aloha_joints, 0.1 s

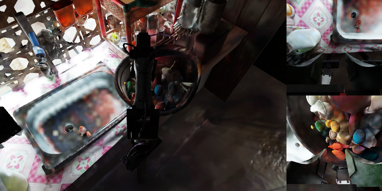R joints -45 75 81 -70 2 11, 188 -394 236, 29 -33 -90, -82 -57 -5, 51. L joints -14 87 110 -87 -6 -12, 280 152 311, 45 0 -90, 0 -100 0, 59. Camera -199 -4 941, 38 -39 -84, -70 -71 2
[-0.237, 1.524, 1.928, -1.520, -0.100, -0.212, 0.68, -0.781, 1.307, 1.412, -1.228, 0.032, 0.190, 0.59]

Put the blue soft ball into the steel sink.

[-0.237, 1.524, 1.928, -1.520, -0.100, -0.212, 0.67, -1.047, 1.325, 1.425, -1.211, -0.024, -0.113, 0.60]
